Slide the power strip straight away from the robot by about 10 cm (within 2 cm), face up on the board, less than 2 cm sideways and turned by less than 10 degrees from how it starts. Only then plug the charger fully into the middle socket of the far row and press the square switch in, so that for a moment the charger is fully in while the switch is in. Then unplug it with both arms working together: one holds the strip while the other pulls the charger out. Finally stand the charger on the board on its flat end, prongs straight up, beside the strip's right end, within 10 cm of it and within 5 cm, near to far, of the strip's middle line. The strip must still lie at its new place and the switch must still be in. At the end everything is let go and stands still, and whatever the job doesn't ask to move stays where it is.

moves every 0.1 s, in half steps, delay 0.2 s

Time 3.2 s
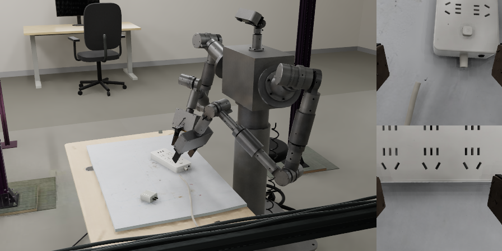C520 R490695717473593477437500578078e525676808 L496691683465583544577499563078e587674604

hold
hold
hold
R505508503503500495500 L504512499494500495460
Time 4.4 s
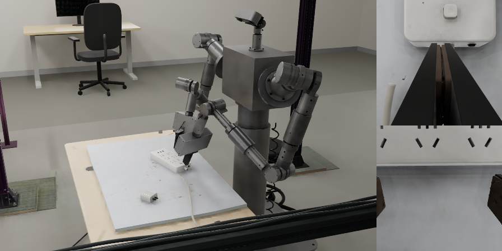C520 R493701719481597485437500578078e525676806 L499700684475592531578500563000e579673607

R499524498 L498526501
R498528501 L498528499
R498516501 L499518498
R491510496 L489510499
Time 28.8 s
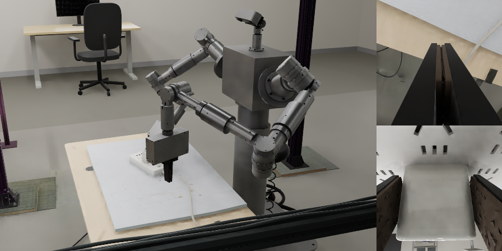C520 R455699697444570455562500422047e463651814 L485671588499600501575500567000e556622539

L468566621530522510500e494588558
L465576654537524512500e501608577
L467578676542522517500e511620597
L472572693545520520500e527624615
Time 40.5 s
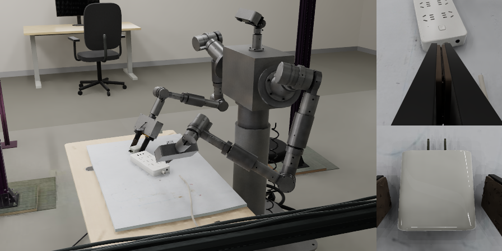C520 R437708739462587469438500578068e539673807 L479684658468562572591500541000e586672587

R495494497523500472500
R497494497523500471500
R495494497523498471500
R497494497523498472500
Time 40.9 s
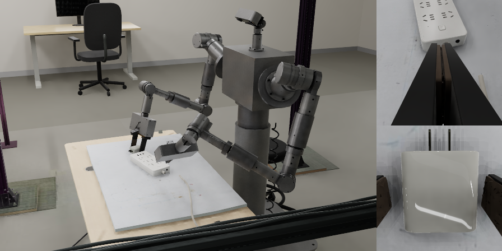C520 R438708739483598486438501578068e518674796 L479684658468562572591500541000e586672587

R498494499525500472500
R498496499525500470500
R496498499523500471500
R498500501523500471500
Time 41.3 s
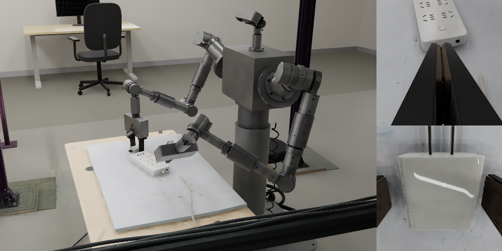C520 R438708739506600504437500578068e499671786 L479684658468562572591500541000e586672587

R499498498523500471500
R499496498523500472500
R498498499525500472500
R498498499525500470500
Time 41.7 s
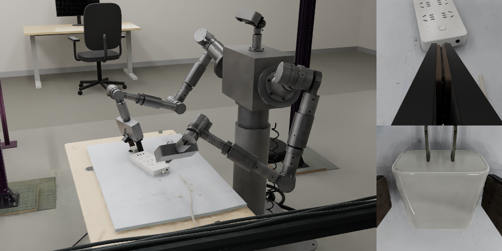C520 R439709740528594521437501578068e485664778 L479684658468562572591500541000e586672587

R498496499514500483500
R497496497
hold
hold
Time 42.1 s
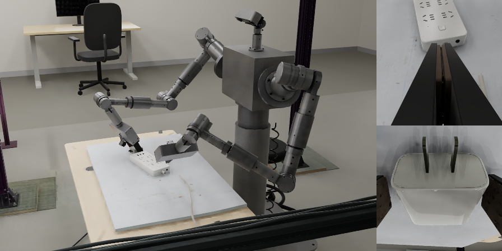C520 R438708739539587531437500578068e478658772 L479684658468562572591500541000e586672587

hold
R500500500500500500460
R500500500500500500460
R500500500500500500460
R500500500500500500460
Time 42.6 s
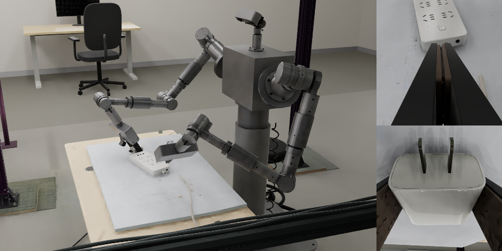C520 R438708739539587531437500578047e477658772 L479684658468562572591500541000e586672587

R500500500500500500460
R500500500500500500460
hold
hold
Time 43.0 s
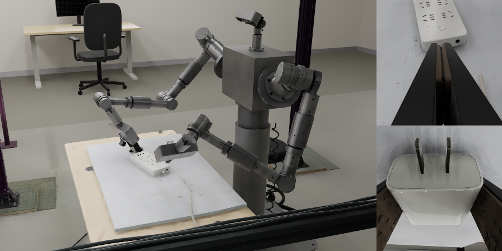C520 R438708739539587531437500578047e478658772 L479684658468562572591500541000e586672587

R500494500
R500488500
R500488500489500512490
R498488499478500525490
R500492500477500529490
R500494500477500529490
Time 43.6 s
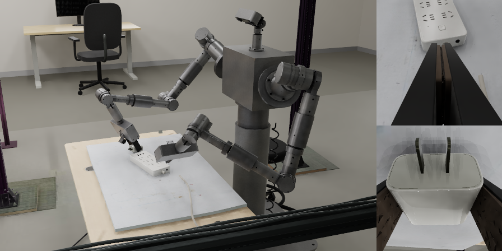C520 R437705740531592524438500578047e481661775 L479684658468562572591500541000e586672587

R500494500477500529490
R500494500477500529490
R500496500475500530490
R500498500477500528490
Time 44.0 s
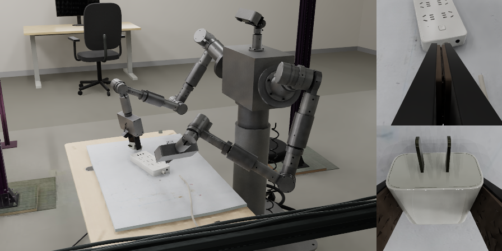C520 R437704739509599508438500578047e494669784 L479684658468562572591500541000e586672587

R502500501477500528490
R502500499477500529490
R502500501477500529490
R500498500477500529490
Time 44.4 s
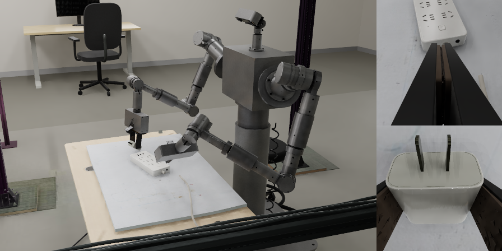C520 R436703739487599490438500579047e509673793 L479684658468562572591500541000e586672587

R501500502477500528490
R502500501477500528490
R502502501477500529490
R501504504477500529490
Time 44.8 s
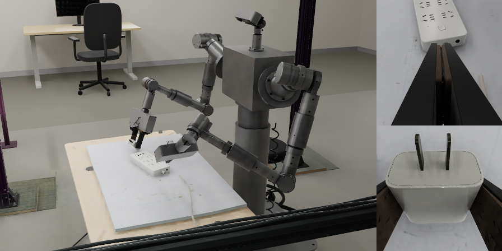C520 R435702738465590473438500579047e530674803 L479684658468562572591500541000e586672587

R501504504479500527490
R502504501477500528490
R502506501477500528490
R503510503479502527490
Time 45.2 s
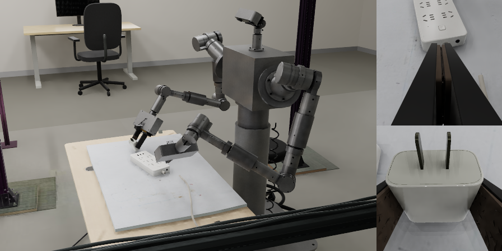C520 R435702737447574458438500578047e550669814 L479684658468562572591500541000e586672587

R504510505488502516490
R503508503487500514490
R500504500483500521490
R501506502487500518490
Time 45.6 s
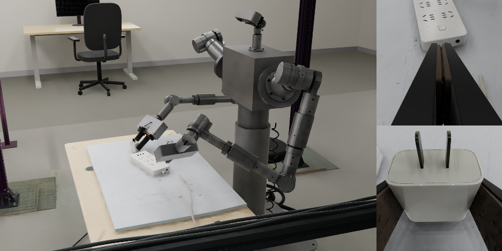C520 R435702737436558450438500579047e562663823 L479684658468562572591500541000e586672587

R502504501494500508490
hold
hold
hold
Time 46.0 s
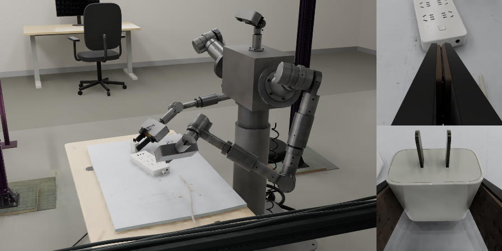C520 R435704738432550447439500579047e563660830 L479684658468562572591500541000e586672587

hold
R498502501
R500506500
R500508500
R500508500
R500506500
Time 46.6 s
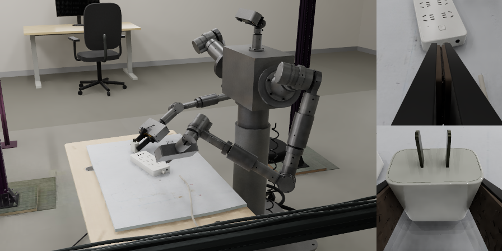C520 R435705738432550447439500579047e563660830 L479684658468562572591500541000e586672587

R500506500
R500508500
R500508500
R500508500
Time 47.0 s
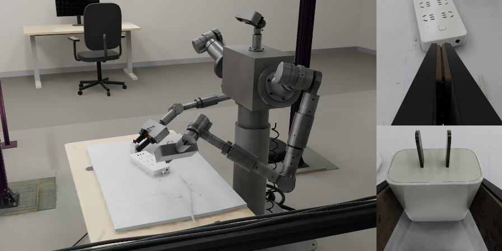C520 R435706738431549447439500579047e563660830 L479684658468562572591500541000e586672587

R500500500
R500500500
hold
hold
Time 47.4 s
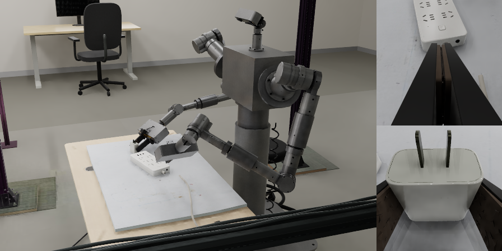C520 R435706738431549447439500579047e562660830 L479684658468562572591500541000e586672587

R500502500500500500532
R500502500500500500532
R501502502500500500524
hold
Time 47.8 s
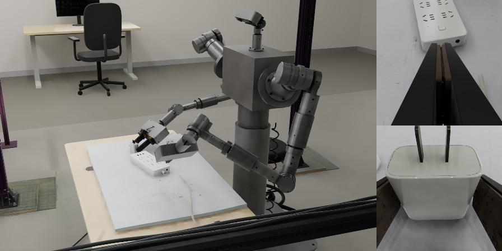C520 R435706738431550447439500579077e562660830 L479684658468562572591500541000e586672587

hold
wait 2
R500488500505500494500
R500476500509500487500
R502462499517500479500
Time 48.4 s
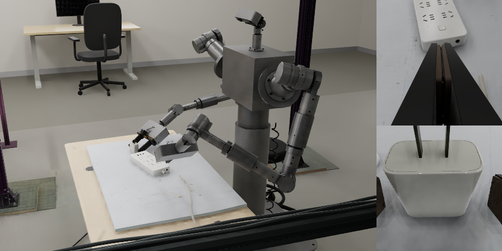C520 R435706738433552447438499579078e561662827 L479684658468562572591500541000e586672587

R500450500521500473500
R498438501521502473500
R498432501521502473500
R499434498520500476500
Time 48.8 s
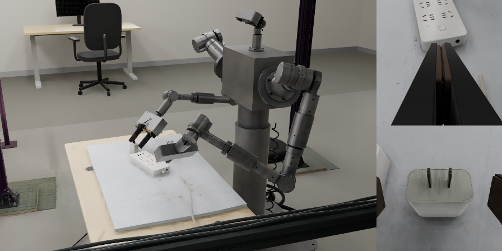C520 R436697739444571456438500579078e554668814 L479684658468562572591500541000e586672587

R497432497517500479500
R495460497509500489500
R494484495
R500500500
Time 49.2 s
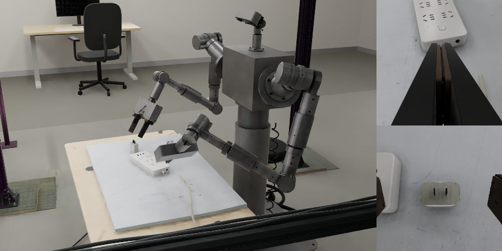C520 R436685738456582465438500578078e536674803 L479684658468562572591500541000e586672587

hold
hold
hold
hold
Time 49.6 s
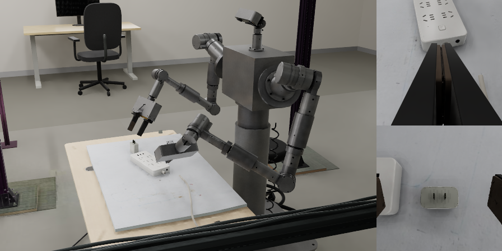C520 R436685738456583465438500579078e533675802 L479684658468562572591500541000e586672587

hold
hold
hold
hold
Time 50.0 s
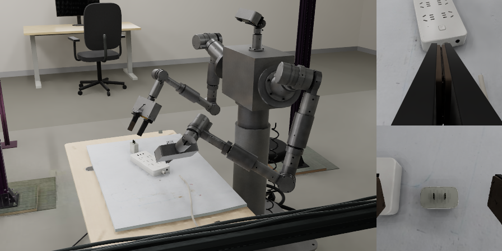C520 R436685738456583465438500579078e533675802 L479684658468562572591500541000e586672587

hold
hold
hold
hold
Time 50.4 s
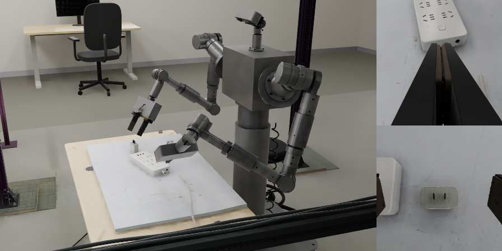C520 R436685738456583465438500579078e533675802 L479684658468562572591500541000e586672587

done
